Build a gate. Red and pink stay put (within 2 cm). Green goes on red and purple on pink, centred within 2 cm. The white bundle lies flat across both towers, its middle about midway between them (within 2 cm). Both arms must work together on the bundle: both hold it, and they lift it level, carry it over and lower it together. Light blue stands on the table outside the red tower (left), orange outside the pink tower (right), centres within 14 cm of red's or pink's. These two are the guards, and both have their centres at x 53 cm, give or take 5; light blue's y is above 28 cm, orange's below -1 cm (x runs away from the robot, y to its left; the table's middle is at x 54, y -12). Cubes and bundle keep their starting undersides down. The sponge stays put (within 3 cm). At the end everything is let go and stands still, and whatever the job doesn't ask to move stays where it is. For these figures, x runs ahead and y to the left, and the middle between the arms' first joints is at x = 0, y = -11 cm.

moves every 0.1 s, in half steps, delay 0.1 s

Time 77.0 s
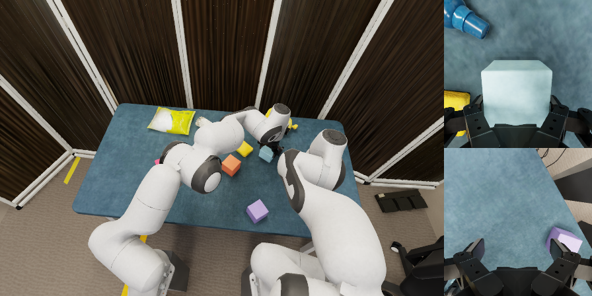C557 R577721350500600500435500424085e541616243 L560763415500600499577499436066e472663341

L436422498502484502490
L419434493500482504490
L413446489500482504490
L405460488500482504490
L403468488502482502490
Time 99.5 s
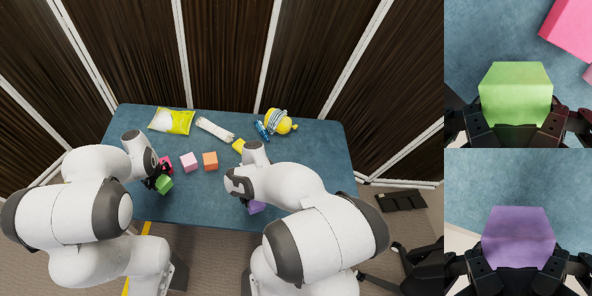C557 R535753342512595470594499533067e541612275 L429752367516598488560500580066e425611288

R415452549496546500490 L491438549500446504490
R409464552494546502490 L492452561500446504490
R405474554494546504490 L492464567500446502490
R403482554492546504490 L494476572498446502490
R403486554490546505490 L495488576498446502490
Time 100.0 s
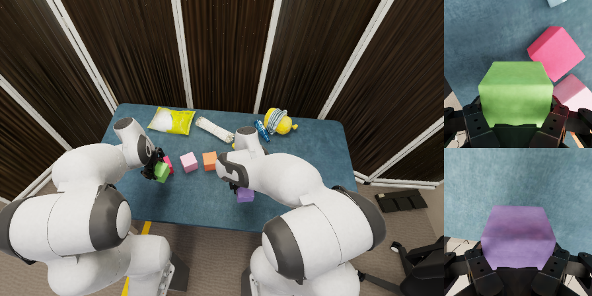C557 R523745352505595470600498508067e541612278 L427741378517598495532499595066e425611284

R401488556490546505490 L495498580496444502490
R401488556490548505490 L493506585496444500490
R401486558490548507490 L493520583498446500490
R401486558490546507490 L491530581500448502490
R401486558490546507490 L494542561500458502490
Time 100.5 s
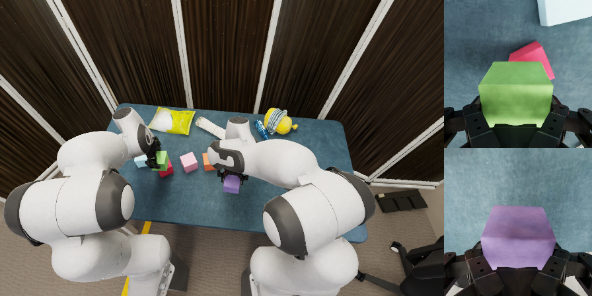C557 R509744362496595470598499482067e543614289 L426740390519598499501500600066e424612293

R400486560492546504490 L496548540500466502490
R400486560492546504490 L497536524500478502490
R398488562492546506490 L499522516502484504490
R398488562494546506490 L499508514504490504490
R400488564494546506490 L499500514504492504490
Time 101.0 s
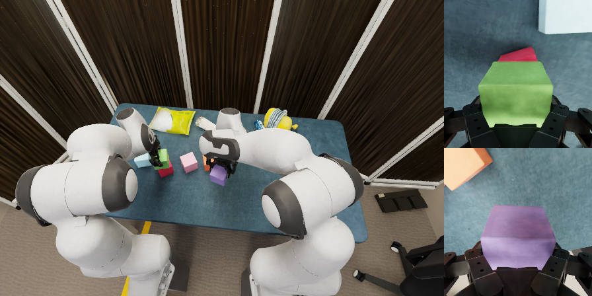C557 R495743373488595472591499458067e543617299 L425747395519598500487502599066e424614302

R400488566494546506490 L499498512504494504490
R400488566494546506490 L499498510504494504490
R400488568494546506490 L498500508504494504490
R402488568494546506490 L498500508504494504490
R404488568494546506490 L496500508504494504490
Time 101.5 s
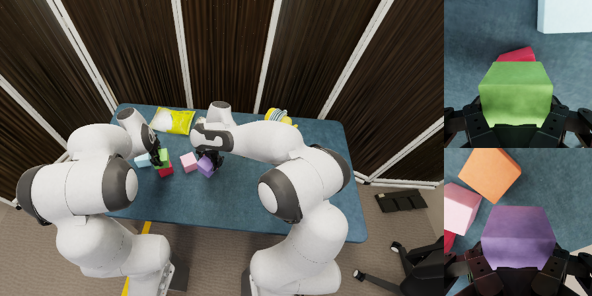C557 R480742384481595476577499436067e542622308 L426746396519598501486502599066e424614302

R406490570494546506490 L496500508504494504490
R408492570494546506490 L496500508504494504490
R414494565494544506490 L496500508504494504490
R429496552496534504490 L496500508504494504490
R439504546496530504490 L498502504502496502490
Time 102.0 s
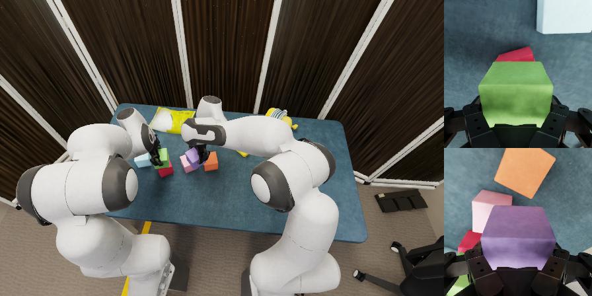C557 R466741394474595482559500419067e539627316 L425746396518598501485501599066e424614302

R448508539496526504490
R456510535496522502490
R462508532496520502490
R468506528496516502490
R473506524498512502490
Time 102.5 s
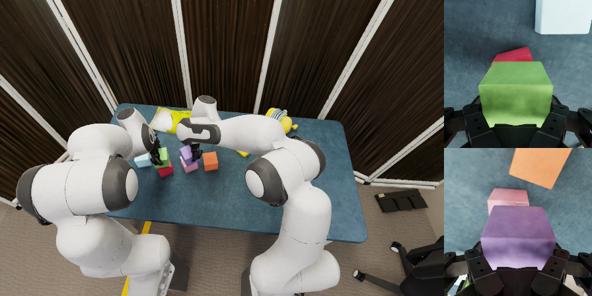C557 R459743399471594484548500412067e536631320 L425746397518598502484501599066e424614302

R479508519498510502490
R483510517498510502490
R485512515498510500490
R487510513498510500490
R487504513498508500490
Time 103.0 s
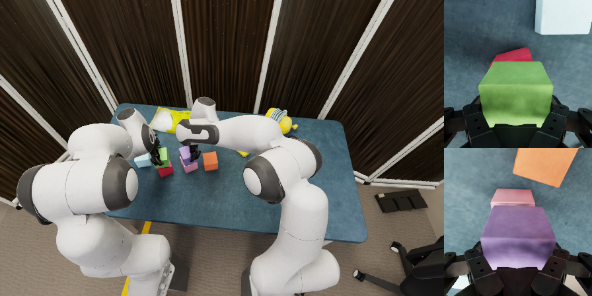C557 R457747400470594485544500410067e535632322 L425747397518598502484501599066e424614302

R487498511500506502490
R489494513
R489492511
R489492509
R491492509
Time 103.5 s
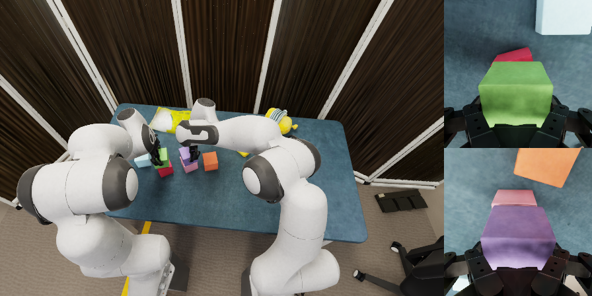C557 R457748401470594486543500410067e535633323 L425747397518598502484501599066e424614302

R491492509
R491492509
R491492509
R491492509
R490494507
R490496505
R492498500
R494500500
hold
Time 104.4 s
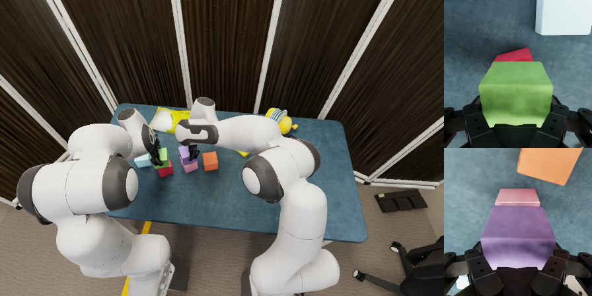C557 R456747402469594487542501409067e535633323 L425747397518598502484501599066e424614303

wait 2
R496510502 L502510504
R494522506 L504524508
R494526506 L504528508
R494526506 L504532506
R496520506500500498518 L504530506500500500519
R498512504500500498518 L504526506500500500519
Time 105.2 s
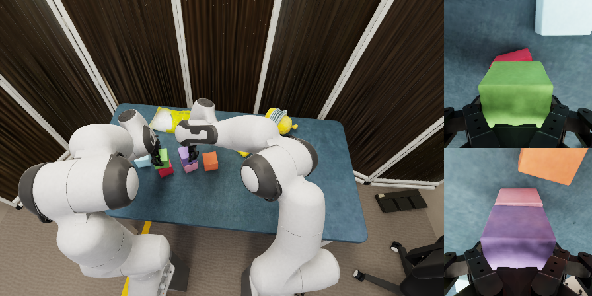C557 R455750402469594485542500409067e534635325 L425749397517599503484500599066e424614303

R500506504502500498518 L504520508500500498519
R502508502500500498512 L504516508500500498512
R506486500 L504494504
R508464498 L506474498
R510436499500504496500 L506446500
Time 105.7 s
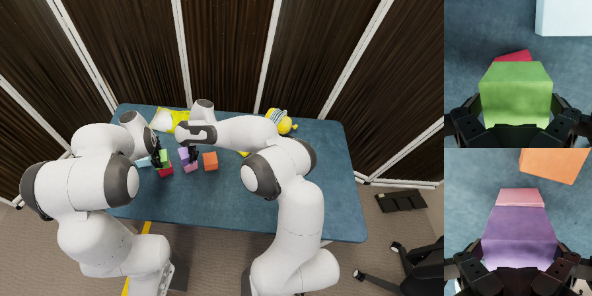C557 R454750403469594486541500409085e534635325 L425750397516599503484499599085e424614304

R514412497500508494500 L506422500500504498500
R533410510497516490500 L519416513498510498500
R551418521495524486500 L528420532498516498500
R570446536495530482500 L541444554500520498500
R581472547493532480500 L552470569498522498500
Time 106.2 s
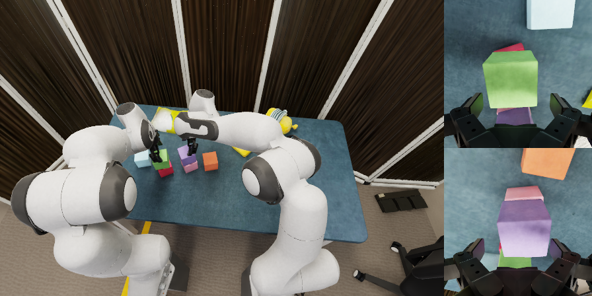C557 R457738407470595488532499405085e535632322 L427737400516599505488497599085e425613298

R583492551493534480500 L557494577498524498500
R579502553493534482500 L557510583496526496500
R574508556493536484500 L556522589496526496500
R570512558495536484500 L554526591496528496500
R568514560495536484500 L554526593496528498500
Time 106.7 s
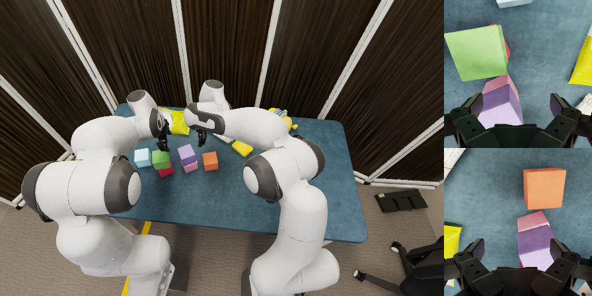C557 R472736418477597493509495401085e536633322 L437733411517598507499493600085e426614304

R568512560495536484500 L554526593496530498500
R568512562495536484500 L556524595496530498500
R568510562495536484500 L556524595498530498500
R568510564495538486500 L554524595498528498500
R568510564497538486500 L554524593498528498500
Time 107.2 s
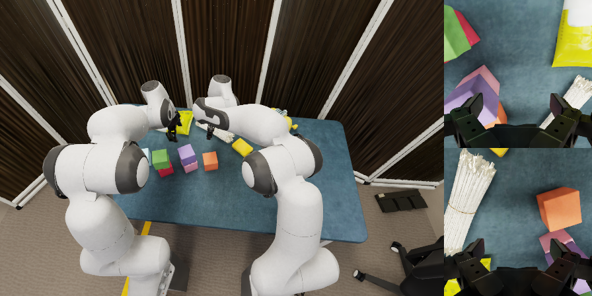C557 R485739430484599496484494401085e536637327 L447735426517598506514491599085e427619317

R568512564497538486500 L554524593496530498500
R570514564497538486500 L554524593496530498500
R566522564499538486500 L554526595498530498500
R566532562499538486500 L554526597498528498500
R553550551499536488500 L554528595498528498500
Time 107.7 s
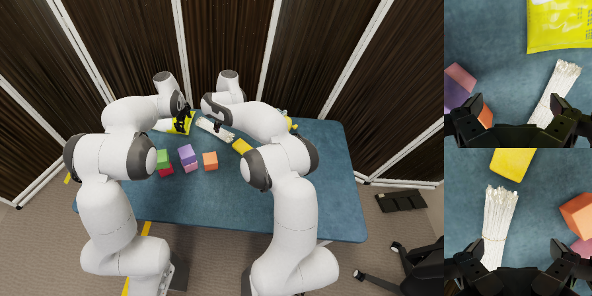C557 R498741442491600500460497409085e536642332 L456736440518598506527489596085e429626328

R543564541499534488500 L556528595498530498500
R524564527500526492500 L556530595498530500500
R511558519502518494500 L556534595498530500500
R505536514502510496500 L554542593498528500500
R505516510502506496500 L549550585498528498500
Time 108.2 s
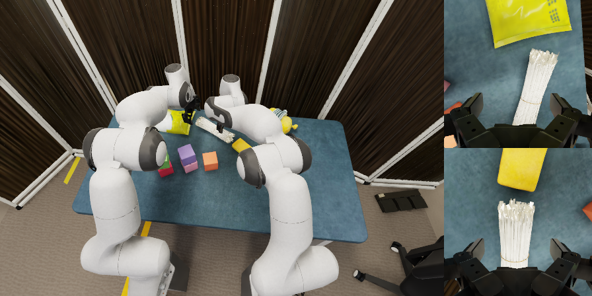C557 R504752447496600500444498417085e535649337 L466738454518598506541487590085e432636340

R505502510 L536548568498522498500
R506494508 L527554554498520498500
R506494508 L519552541498518500500
R508498505 L516550533496516500500
R508498504 L514546527496514500500
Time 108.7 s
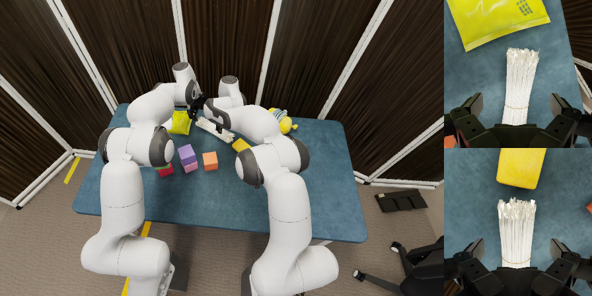C557 R504754448497600501443499418085e534651337 L471744464519598506549485586085e434647348

R508500504 L511538521496514500500
R508500504 L509536515496512500500
R508500504 L507534512496512500500
R508500504 L507536510496510500500
R508500504 L506536508496510500500
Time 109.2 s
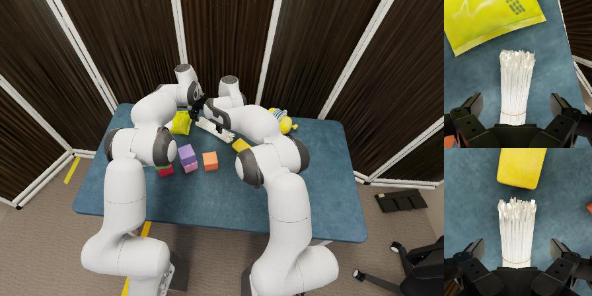C557 R504754448497600501443499418085e534651337 L473748466519598505551485585085e435651351

R506500502 L506534508496510500500
R504500502 L504530508496510500500
L504524508498508500500
L504520508498508500500
L502518506498508500500
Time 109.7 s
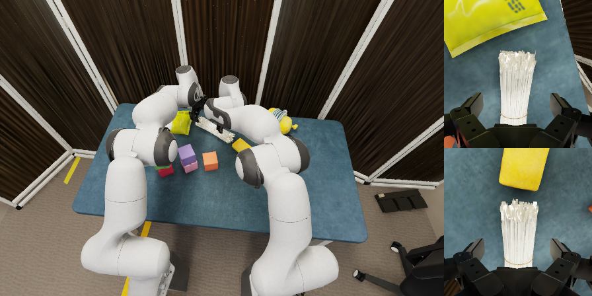C557 R505754448498600501442500418085e534651337 L473751466519598505552486584085e436653352

L502518506498508500500
L502518506498508500500
L502518506498508500500
L502518506498508500500
L502518506496506500500
L502514504
L502508502
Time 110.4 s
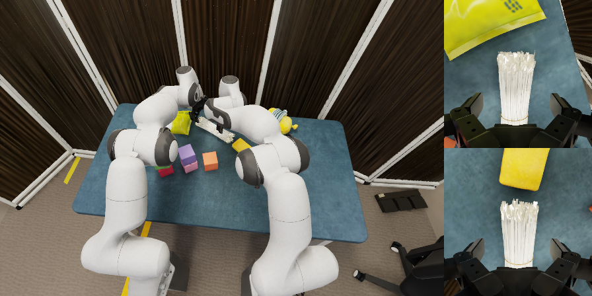C557 R505754448498600501442500418085e534651337 L473753467519598504555486583085e436655353

hold
hold
hold
hold
hold
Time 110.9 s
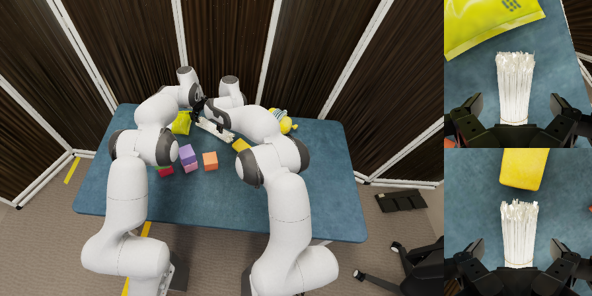C557 R505754448498600501442500418085e534651337 L473753467519598503555487582085e436656354

hold
hold
hold
hold
hold
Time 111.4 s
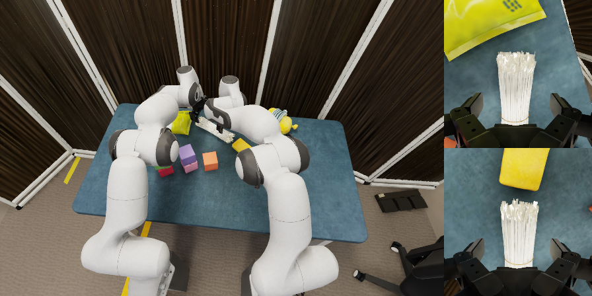C557 R505754448498600501442500418085e534651338 L473753467519598503555487582085e436656354

hold
R498518500 L502518504
R494536500 L502536508
R494560502 L505560512
R494578504 L507578516
R496584508 L509584517
R498584508 L511582521506500498500
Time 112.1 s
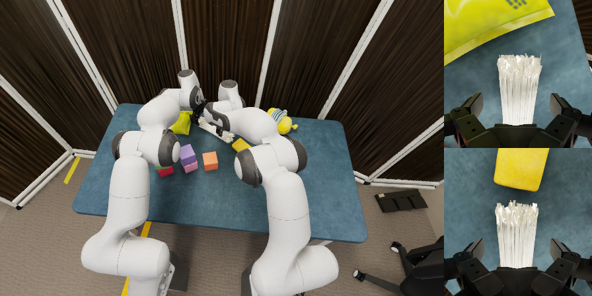C557 R504761447498600500442499418085e533654339 L473761467518598501556489582085e437661355

R499566510 L511566521506500496500
R499548510 L509548521506498496500
R499524512 L507526520506498496500
R499508510 L505510520506498498500
R499500510504500502460 L505500518506498498460
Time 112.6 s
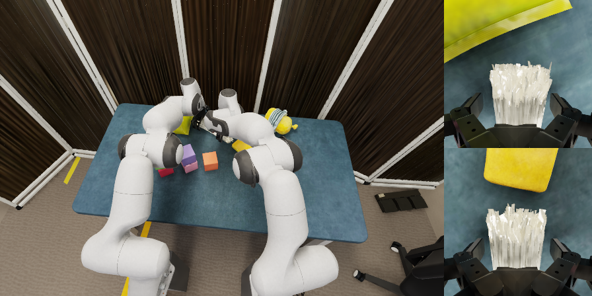C557 R504773447498600500442499418085e533660342 L474773468518598500556489582085e438668358

R498500508504500502460 L505498514506498498460
R498500506504500502460 L505500512506498498460
R498502506504500502460 L505502510504498498460
R500502504502500502460 L502502508504498498460
R500502504502500502460 L502502508504498498460
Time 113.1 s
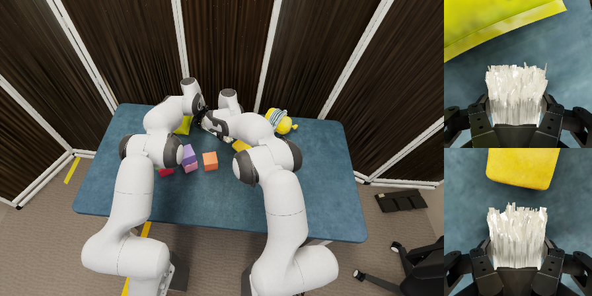C557 R504773448498600501442499418059e533660342 L474772469518598501556489582058e438669358

R500502504502500502460 L504502508504498498460
R500502504502500502460 L504502508504498498460
R500482500 L502482502504496498490
R502460498502496502490 L500460498504494498490
R502432498502492502490 L498432492504488498490
R502408498502486502490 L493408484504484496490
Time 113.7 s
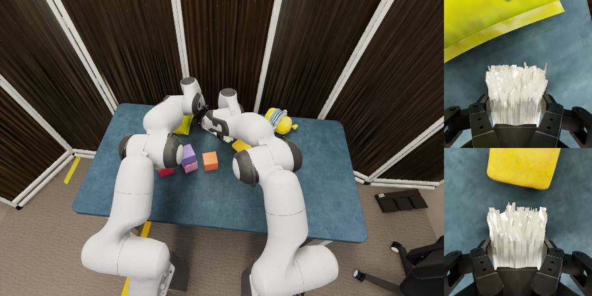C557 R504772449498600501442500418058e533660342 L474771469518598502556488582057e438668358

R497394488500480502490 L486396471502478496490
R495390478498476500490 L479392455500472496490
R488396467496474502490 L470400442498470498490
R481404459494472502490 L464406430498470498490
R473414450494472502490 L459416420498470498490
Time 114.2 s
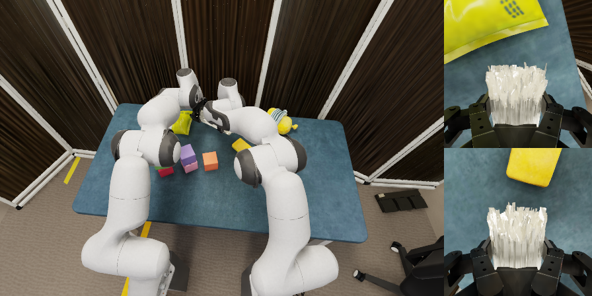C557 R503756450498600504450502414058e533653338 L472755469518598506549486586057e437656353

R470422442494472500490 L455424413498470498490
R466430436496472500490 L454432407498470498490
R466436430496474500490 L452438401500470498490
R461442426496474500490 L450446397500472498490
R461446422496474500490 L449450393500472496490
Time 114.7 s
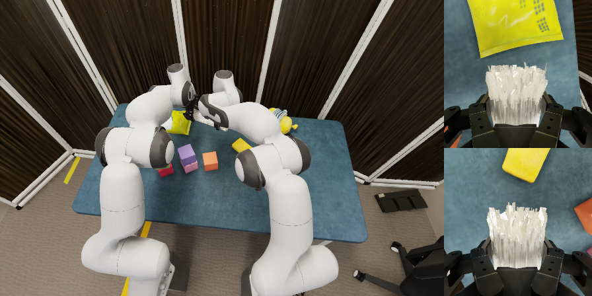C557 R497744446497600503461501408058e533646334 L463743460517598507537487592057e435641344

R459452418496474498490 L447456389500472496490
R457456418496474498490 L447460387500470496490
R457460416498474498490 L447464387502470496490
R457464416498474500490 L447466387502470496490
R457468416498474500490 L449470385502472496490
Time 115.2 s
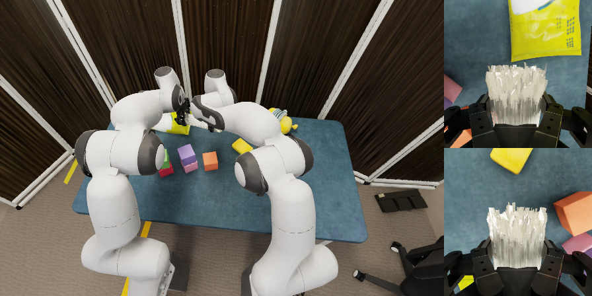C557 R488737437497600502473501404058e532640328 L453736447516598509525488596057e432629332

R457470416498474500490 L449474387502472498490
R455472419498474500490 L449476387502472498490
R455474419500474500490 L449478389504472498490
R455476421500474500490 L449478389504472498490
R455476421500474500490 L451478389504472498490
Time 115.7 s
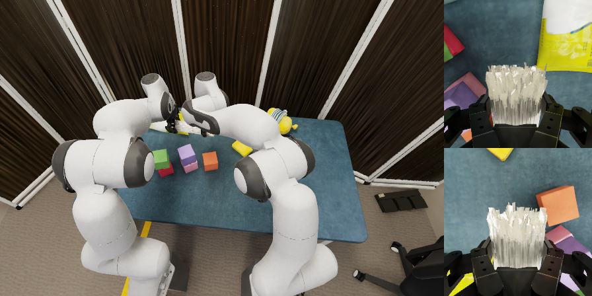C557 R478733427497600500486500401058e530635323 L442732432515598510513489599057e429620319

R453476421500474500490 L451478391504472498490
R453476423500474500490 L451478391506472498490
R453476423500474500490 L451480391506472498490
R451478421500474500490 L451480391506472498490
R451482421500476500490 L451482391504472500490
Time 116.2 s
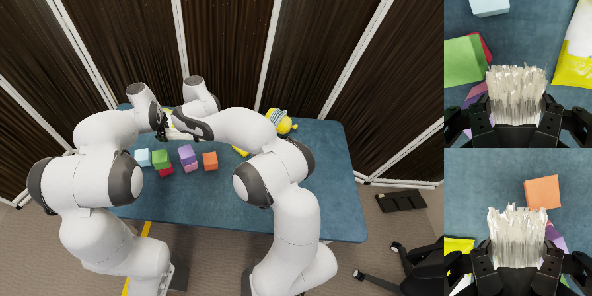C557 R468730417497600500499500400058e529631319 L432729418514598512500488599057e426615305

R455484425500476500490 L456486397504474500490
R468488436500480500490 L467488414504478500490
R475496445500484500490 L475498423504480502490
R481504451500486502490 L482504433504482502490
R483508457500486502490 L484508441504484502490
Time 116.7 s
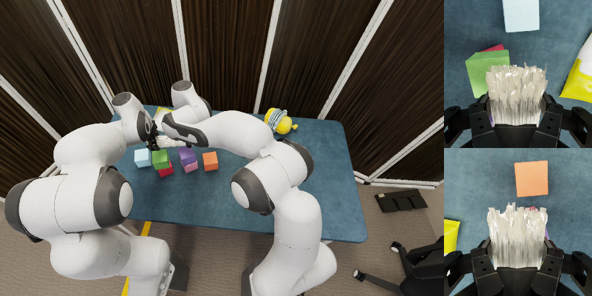C557 R460729409498600500510500400058e527629315 L424728406514598513489489599057e423612293

R486510461500488502490 L485510447504486502490
R488508467500490502490 L487506455506488502490
R492508472500492502490 L492508462506490504490
R495512476500492502490 L496510468506490504490
R499514478500494502490 L498514470506490504490
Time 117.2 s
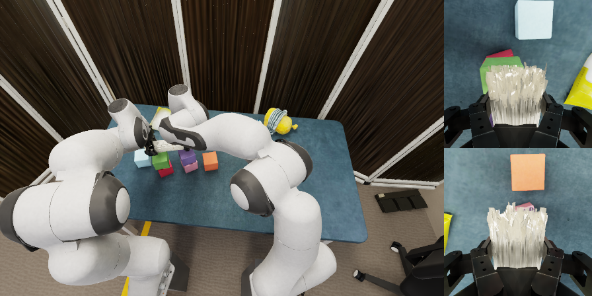C557 R458731406498600499514499401058e527629315 L421730401513598513485489598057e423612290

R499518480500494502490 L498518472506490504490
R499518482500494502490 L498518474504492502490
R499512484 L499512476504492502490
R499508484 L499508480504492502490
R501506486 L499506482504492502490
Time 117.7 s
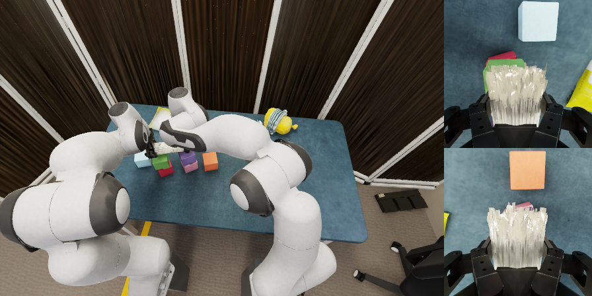C557 R457733405498600499515500401058e526629315 L421732399513598513484489598057e423612290

R501504486 L499506482504492502490
R501504486 L499506482504492502490
R501504486 L499506482504492502490
R501504486 L499506482504492502490
R501504486 L501504482504494502490
R501500488 L499502486504496502490
R501496490 L499496490
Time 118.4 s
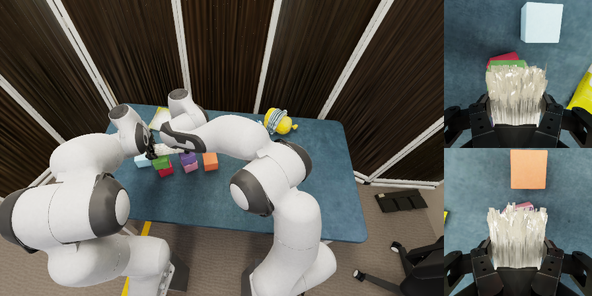C557 R457734404497600500518500402058e526629315 L421733398512598514481488597057e423612289

R504494492 L502494496
R506492494 L502494498
R506492494 L502494498
R506492494 L504494498
R506492494 L504494498
R506492494 L504494498
R506494494 L504494498
R506494494 L502494498
R504494494 L502496498
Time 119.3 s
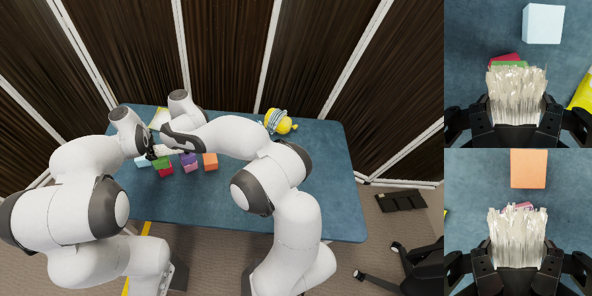C557 R457734404497600500518500402058e526629314 L421733397512598515480487597057e423612288

R504496494
R502498494
R502498494
R502498496
R502498496
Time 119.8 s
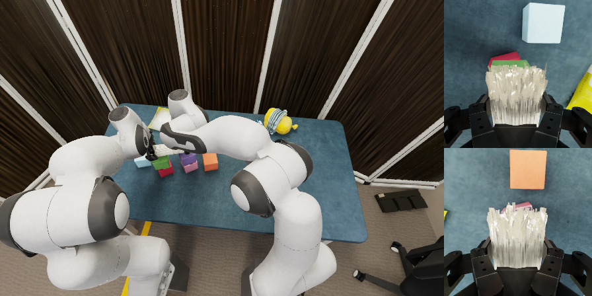C557 R457734404497600500518500402058e527629314 L421733397512598516480487597057e423611287

R502498496
R500514498 L498514502
R498528502 L496528506
R498532502 L496532506
R498534502 L496534508
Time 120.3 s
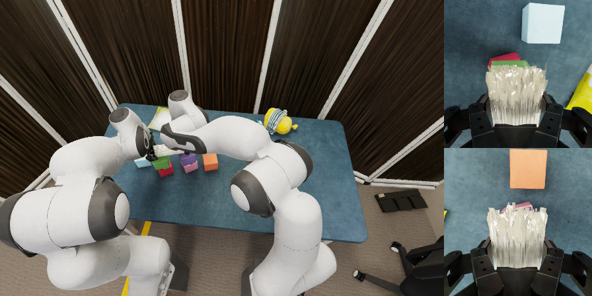C557 R457735403497600500519501402058e527629314 L421734397511598517480486597057e423611287

R498528504 L496528508
R500522504 L497522510
R500516506498502500527 L499518510498502498528
R500514506498502500527 L499516510500502498528
R500512506498502500527 L499514510500502498528
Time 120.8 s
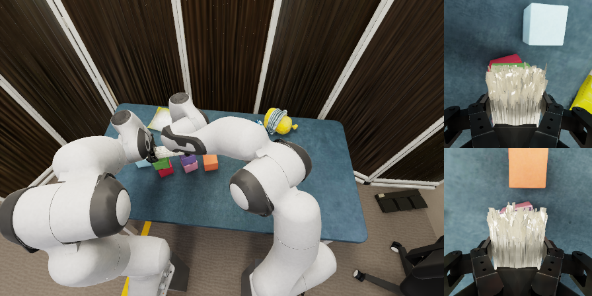C557 R457737403497600500518501402061e526629315 L421736397511598517480485597061e423612289

R500512504498502500521 L498514508498502498521
R498496498498500500512 L502496500496502498512
R498478494 L505478492496502496500
R496454492 L505452490494502496500
R496430492 L505428484494502496500
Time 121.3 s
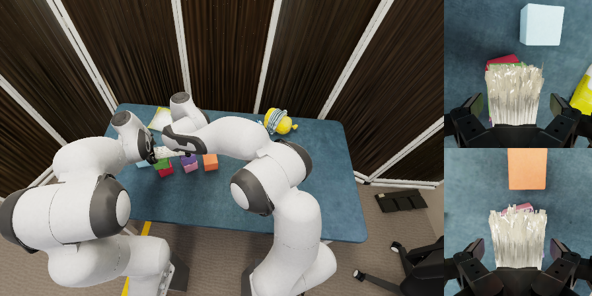C557 R458737404497600500516501401085e527629315 L421735397510598519480483597085e423612288

R498414492 L503414480492502498500
R498410494 L501406480492502498500
R498420494 L499416484492500498500
R496436494 L497428486492500498500
R496462494 L497456490492500498500
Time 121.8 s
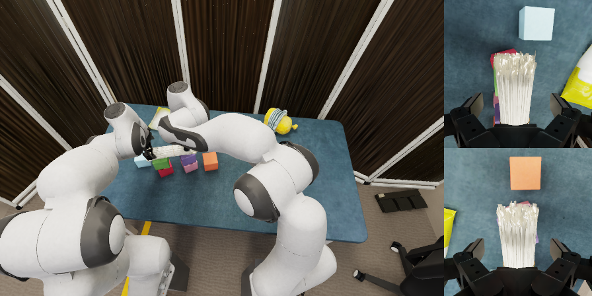C557 R458723403497600501516502401085e528626310 L422721395511597520480482596085e424611276

R496482496496496500500 L498478492490502499500
R496494496496496500500 L498494494490502499500
R496500496494496500500 L498500496488502499500
R496500496494496500500 L496502498488502499500
R496500496494496500500 L496500498490502499500
